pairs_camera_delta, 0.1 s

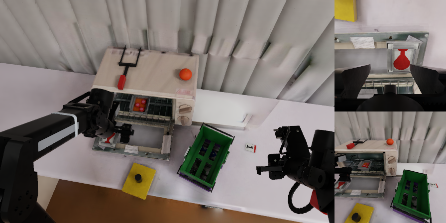R 296 135 599, -2 4 100, -100 5 -2, 29. L -187 80 770, 5 28 96, -99 -14 9, 75. Camera 793, 0 -53 -84

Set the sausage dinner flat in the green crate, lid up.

R: position x=+0 y=+0 z=+0 rotation rx=+0.0 ry=+0.0 rz=-0.1 grip=+1 | L: position x=-9 y=+0 z=+4 rotation rx=-0.1 ry=+0.4 rz=+0.3 grip=+2
